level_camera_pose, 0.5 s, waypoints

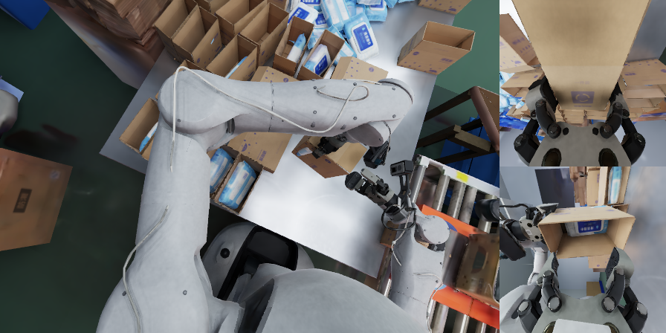R 326 682 111, -74 0 67, 0 100 -1, 92. L 224 619 195, -2 99 11, -62 7 -78, 99. Camera 858, 1 98 19, 100 -1 0
R581671278426500567500600499092 L556655299498599511438507422099

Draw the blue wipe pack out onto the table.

R581670278426500567500600500090 L556654299498599511438508422089
